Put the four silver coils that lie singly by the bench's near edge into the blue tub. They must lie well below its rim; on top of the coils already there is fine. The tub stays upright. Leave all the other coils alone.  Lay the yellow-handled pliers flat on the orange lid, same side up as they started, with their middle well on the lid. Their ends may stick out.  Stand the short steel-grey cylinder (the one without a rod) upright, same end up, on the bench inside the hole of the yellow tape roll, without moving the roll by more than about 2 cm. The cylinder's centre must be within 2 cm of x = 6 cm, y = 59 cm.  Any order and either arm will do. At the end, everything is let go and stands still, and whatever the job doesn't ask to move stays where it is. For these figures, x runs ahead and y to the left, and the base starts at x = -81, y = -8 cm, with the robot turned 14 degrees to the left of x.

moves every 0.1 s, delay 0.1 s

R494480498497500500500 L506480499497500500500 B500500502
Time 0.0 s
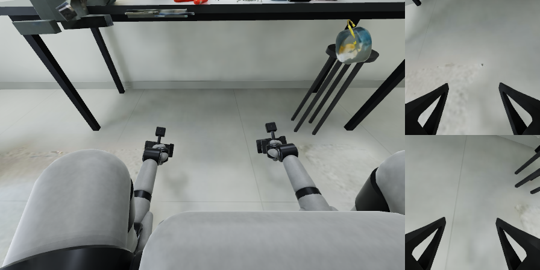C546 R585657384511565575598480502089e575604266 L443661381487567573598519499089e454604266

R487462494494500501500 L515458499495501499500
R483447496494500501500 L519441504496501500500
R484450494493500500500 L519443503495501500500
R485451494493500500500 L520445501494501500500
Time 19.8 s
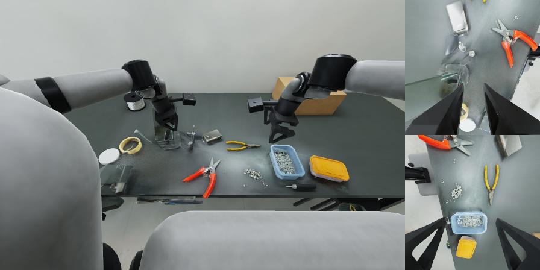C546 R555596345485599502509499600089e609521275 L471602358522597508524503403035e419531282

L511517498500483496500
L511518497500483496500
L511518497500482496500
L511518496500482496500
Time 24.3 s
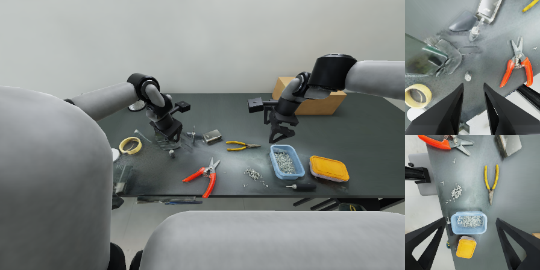C546 R555596345485599502509499600089e609521275 L469611351514598517577500436035e419543284

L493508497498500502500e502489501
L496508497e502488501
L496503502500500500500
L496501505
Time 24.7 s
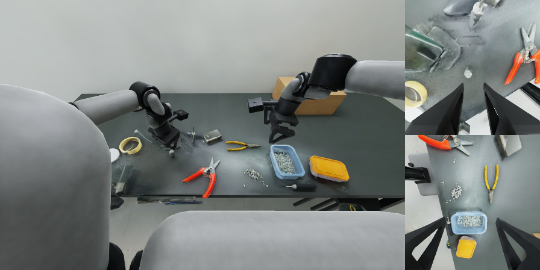C546 R555596345485599502509499600089e609521275 L466617349511599513577500436035e419542284

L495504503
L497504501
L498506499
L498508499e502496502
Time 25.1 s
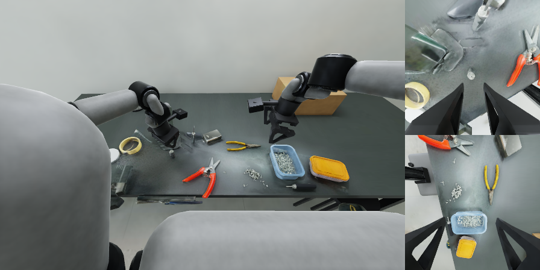C546 R555596345485599502509499600089e609521275 L465618350511598514577501436035e419542284

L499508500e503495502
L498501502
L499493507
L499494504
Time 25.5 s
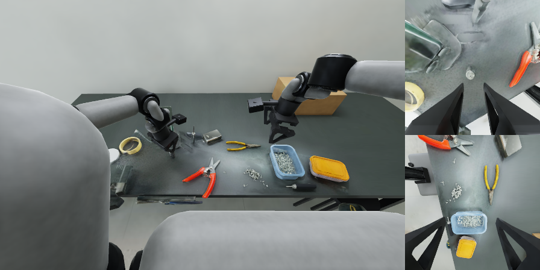C546 R555596345485599502509499600089e609521275 L464622348511599512577500437035e419541284

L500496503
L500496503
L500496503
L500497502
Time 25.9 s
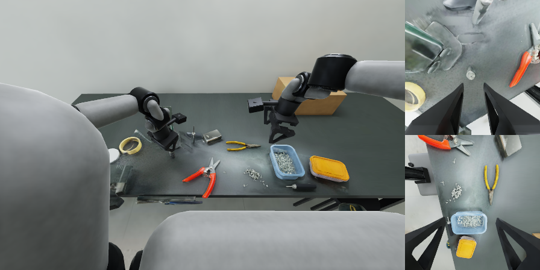C546 R555596345485599502509499600089e609521275 L464622349511599513577500437035e419541284

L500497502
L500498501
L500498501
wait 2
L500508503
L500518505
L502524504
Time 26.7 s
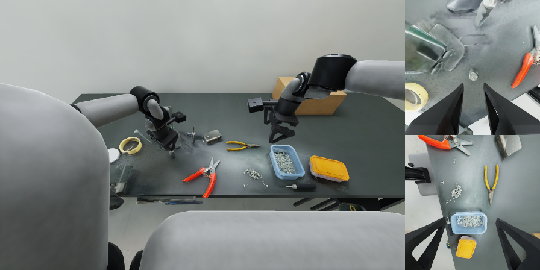C546 R555596345485599502509499600089e609521275 L463622351510598514577502437035e420542284

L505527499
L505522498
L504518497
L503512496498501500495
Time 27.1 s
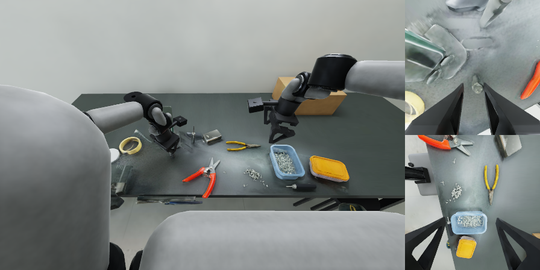C546 R555596345485599502509499600089e609521275 L464629353510598515577502437035e422546286

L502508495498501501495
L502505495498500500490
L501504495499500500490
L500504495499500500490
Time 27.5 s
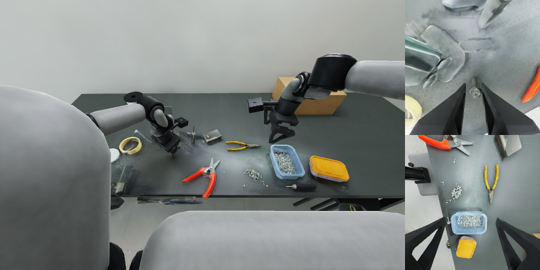C546 R555596345485599502509499600089e609521275 L465631353510598515577501436024e422547286

L501504495498500500490
L501504495498500500490
L500503496499500500495
L500503496499500500495
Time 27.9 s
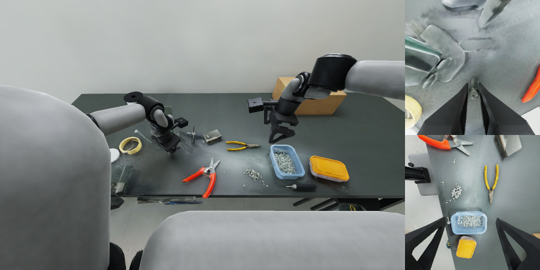C546 R555596345485599502509499600089e609521275 L465631353510598515577501436019e422547286

L500493496499500500495
L501484496499500500505
L494469498
L482455507
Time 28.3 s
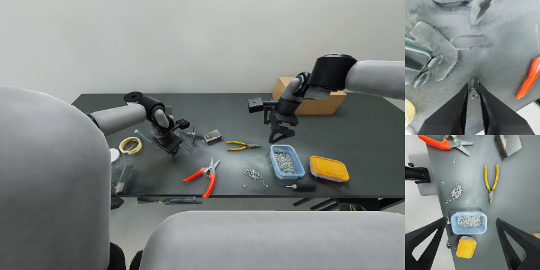C546 R555596345485599502509499600089e609521275 L466630350512599511577498436019e422546286

L468461511503499501500
L463476511503499500500
L459486509503500501500
L474489507
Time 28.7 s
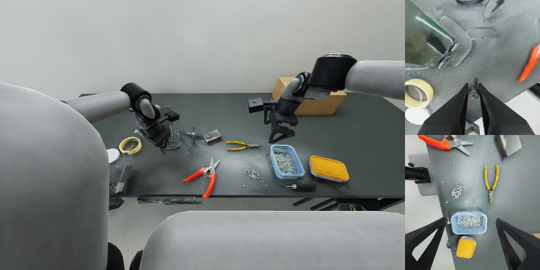C546 R555596345485599502509499600089e609521275 L455621351511599511577498436019e418538282

L474490510
L469491514
L462490516
L472490512
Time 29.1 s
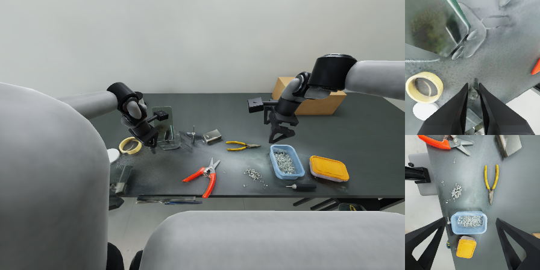C546 R555596345485599502509499600089e609521275 L444621352512599511576498436019e416535279

L476490514
L473491518
L463490523
L478489518
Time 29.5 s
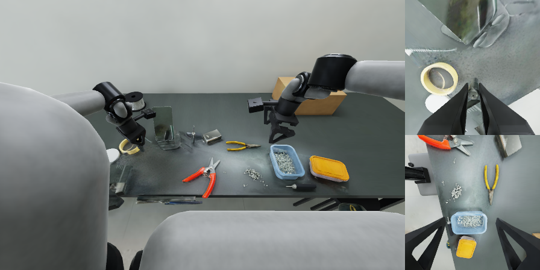C546 R555596345485599502509499600089e609521275 L431622355510599511577499437019e416533278

L482489519
L478489523503501499500
L466489526503500501500
L480489519
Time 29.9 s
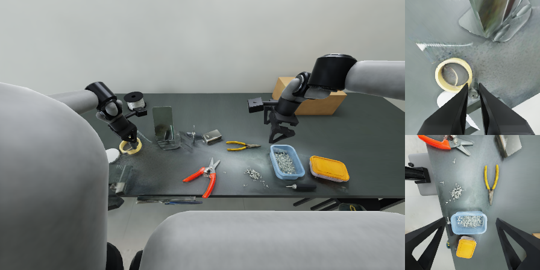C546 R555596345485599502509499600089e609521275 L421622360510599511577499437019e417534280

L489498515
L497506515503501498500
L491509513
L492509507
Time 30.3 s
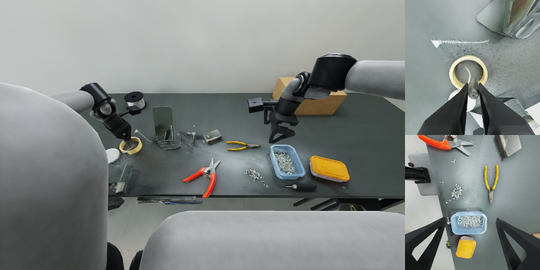C546 R555596345485599502509499600089e609521275 L415625364510599512578500437019e418536282

L498505508
L501501510
L501500509
L500499508e499507500
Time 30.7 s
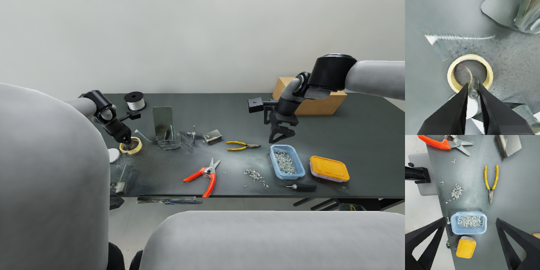C546 R555596345485599502509499600089e609521275 L414630364510599511578499437019e419540283

L500497508e499505499
L501500505
L500501504
L501502504
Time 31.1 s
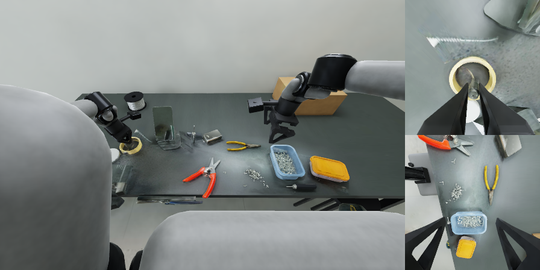C546 R555596345485599502509499600089e609521275 L413631365510599513578500437019e419542283

L501502502
L501502501
L501502501
L501502501
L501502501
L501502501
L501502501
L501502501
L501502500
hold
L501502500
L502502500
L502502500
L501502500500501500524
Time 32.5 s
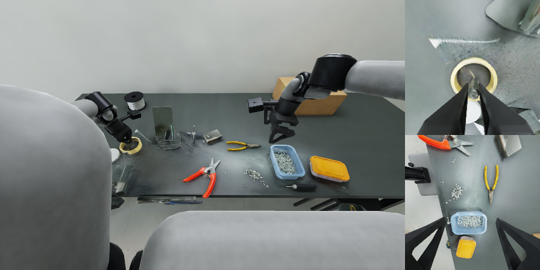C546 R555596345485599502509499600089e609521275 L413631366510599514578501437019e419542283

L501502500500501500524
L501500501500501500516
L500493505
L499493505
